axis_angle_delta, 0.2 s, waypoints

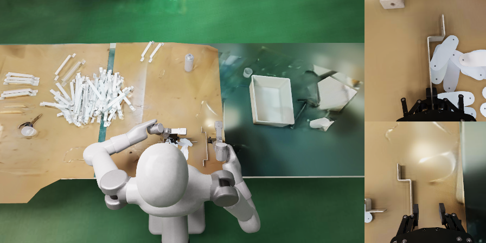R 302 -265 94, 50 -1 -86, 0 -100 1, 35. L 328 -24 19, -1 -50 -86, -100 1 0, 2. Camera 11 -50 1308, 32 -1 -95, -2 -100 0

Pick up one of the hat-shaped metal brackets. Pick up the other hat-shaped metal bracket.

right position: 0.0 0.0 0.0; gripper: 3.6
left position: 1.4 0.0 0.5; rotation: 0.22 -0.62 0.76 0.2; gripper: 0.0
